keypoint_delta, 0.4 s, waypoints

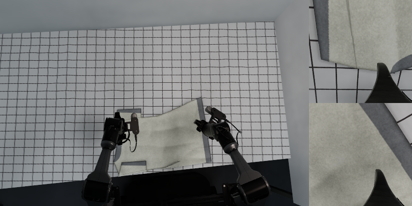R 226 1380 73, -14 99 6, 84 15 -52, 41. L -161 1370 70, 1 100 -3, 11 -3 -99, 42. Camera 1461, 0 99 14, 100 0 0

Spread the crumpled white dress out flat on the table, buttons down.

R504494570480494498450493454 L493542589489508522495493531
